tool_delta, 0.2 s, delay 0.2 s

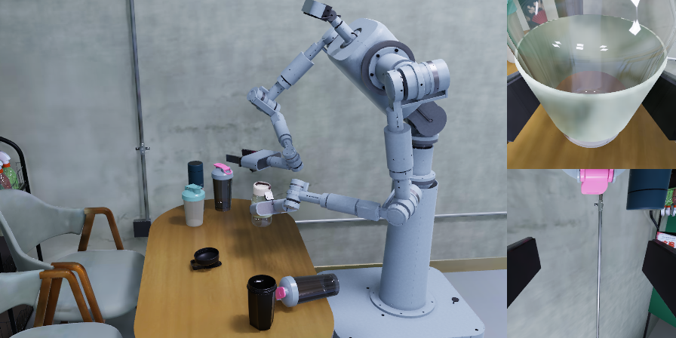R -69 720 2135, -76 8 65, -65 -2 -76, 88. L 34 851 1890, -30 43 85, 94 1 33, 80. Camera 985, 0 34 94, 100 0 0

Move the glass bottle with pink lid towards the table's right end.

R502499499500500500500 L478502511500499501459
